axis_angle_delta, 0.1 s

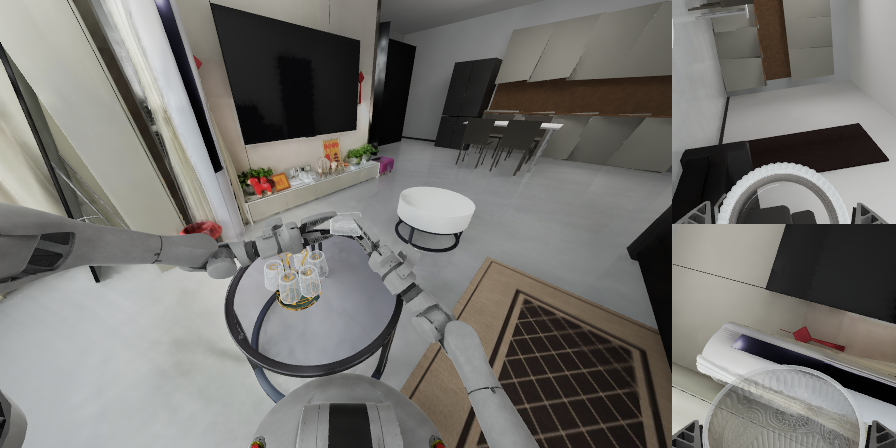R 573 -36 352, 74 56 37, 45 0 -89, 85. L 578 37 355, 41 -91 8, -17 0 99, 71. Base. Camera 44 25 696, 84 0 -54, 0 -100 -1

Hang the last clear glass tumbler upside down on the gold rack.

right position: 0.0 0.0 0.0; gripper: 7.3
left position: 0.0 0.0 0.0; rotation: 0.99 -0.04 0.17 0.2; gripper: 5.6
base: 0.0 0.0 0.0
